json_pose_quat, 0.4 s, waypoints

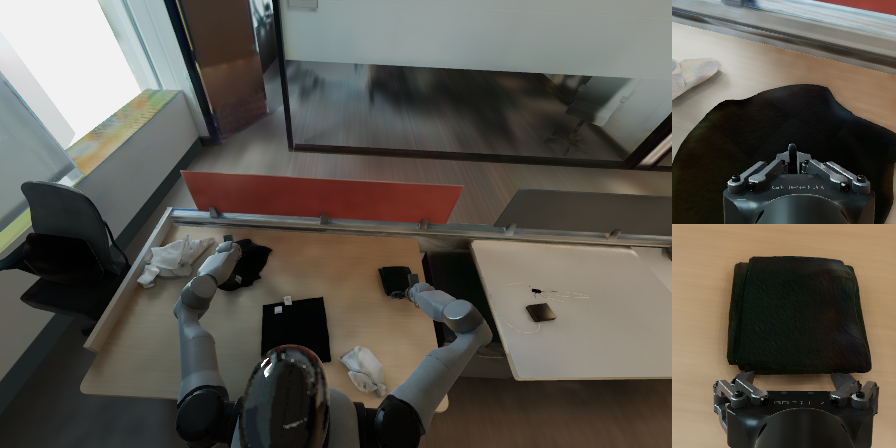R 623 -411 14, 45 7 -89, 16 -99 0, 91. L 779 463 68, 53 19 -82, 33 -94 0, 10. Camera -79 -62 1328, 66 0 -75, 4 -100 3
{"right": {"position": [0.623, -0.411, 0.014], "rotation": [0.019, -0.969, -0.076, -0.233], "gripper": 0.091}, "left": {"position": [0.779, 0.463, 0.068], "rotation": [0.051, -0.942, -0.159, -0.292], "gripper": 0.010}}

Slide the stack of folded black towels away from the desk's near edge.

{"right": {"position": [0.621, -0.413, 0.013], "rotation": [0.019, -0.969, -0.075, -0.233], "gripper": 0.090}, "left": {"position": [0.783, 0.462, 0.073], "rotation": [0.050, -0.940, -0.159, -0.298], "gripper": 0.000}}
